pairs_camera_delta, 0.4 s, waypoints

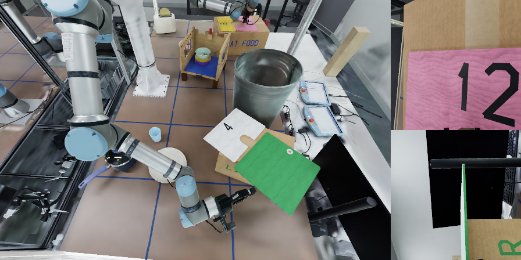R 245 267 750, 93 -30 20, 1 57 82, 24. L 452 -1029 1619, -5 -2 100, 7 100 2, 30. Camera 991, 0 -57 -82

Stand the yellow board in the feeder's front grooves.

R: position x=+0 y=+0 z=+0 rotation rx=+0.0 ry=-0.1 rz=+0.1 | L: position x=+43 y=-3 z=+2 rotation rx=+0.1 ry=+0.3 rz=-0.6 grip=+1
